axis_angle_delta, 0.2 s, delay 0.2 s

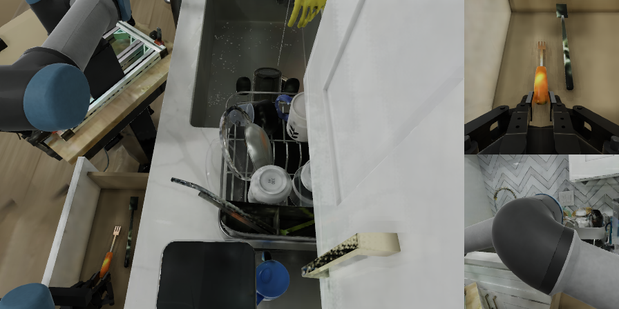R 556 -416 97, -42 52 -74, 77 63 1, 18. Camera 866 -243 951, -30 34 -89, 75 66 -1

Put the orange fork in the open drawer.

position: 0.0 0.2 -0.8; rotation: 0.24 0.38 0.89 0.4; gripper: 0.0
